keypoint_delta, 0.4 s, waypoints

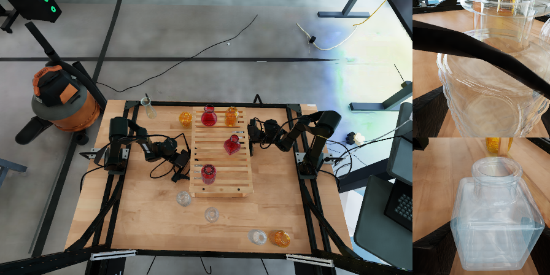R 159 890 409, -91 36 20, 22 0 98, 55. L -44 887 220, 83 28 -48, -50 1 -86, 71. Camera 927, 0 91 42, 100 0 0

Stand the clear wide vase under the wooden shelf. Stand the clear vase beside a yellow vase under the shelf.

R496502501502497513495498485 L507501496509499514492500483
